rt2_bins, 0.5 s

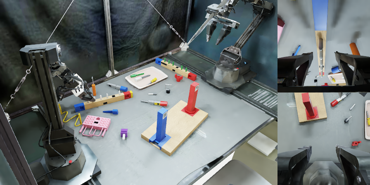R -1 -287 302, 0 44 -90, 100 1 0, 40. L 271 213 57, -11 -49 -87, 97 -24 2, 44. Camera -573 586 755, 63 -49 -60, -62 -79 0

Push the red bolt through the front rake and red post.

0 128 128 128 128 128 128 92 128 128 128 128 128 128 76
